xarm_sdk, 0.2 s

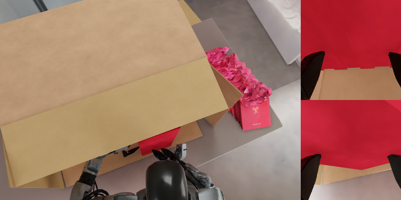R 198 11 70, 64 72 -26, 16 -46 -88, 82. L 258 116 79, 36 -82 -45, -93 -27 -26, 82. Camera 47 50 1117, 35 -2 -94, -6 -100 -1
right.set_servo_cartesian([198.5, 10.8, 70.4, -106.3, -24.2, -34.9])
right.set_gripper_position(850)
left.set_servo_cartesian([258.0, 115.9, 78.7, -149.8, -59.0, -100.5])
left.set_gripper_position(850)

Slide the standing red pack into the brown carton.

right.set_servo_cartesian([227.7, 11.5, 67.5, -106.8, -24.7, -36.4])
left.set_servo_cartesian([248.9, 129.3, 85.4, -149.4, -60.3, -98.8])
left.set_gripper_position(839)
